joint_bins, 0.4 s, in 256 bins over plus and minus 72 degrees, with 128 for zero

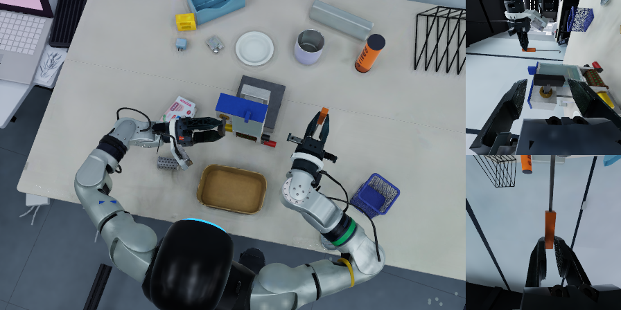R joints -62 -69 35 -37 -85 -16 72, 365 -151 292, 99 -10 -6, 10 100 0, 13. L joints -58 63 -57 26 31 -61 31, 317 62 192, 30 -95 11, -2 -12 -99, 63. Camera -1 -63 1130, 27 8 -96, 26 -96 0

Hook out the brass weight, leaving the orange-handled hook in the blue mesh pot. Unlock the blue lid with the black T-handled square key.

128 128 128 128 128 128 128 0 133 135 131 133 139 118 143 190
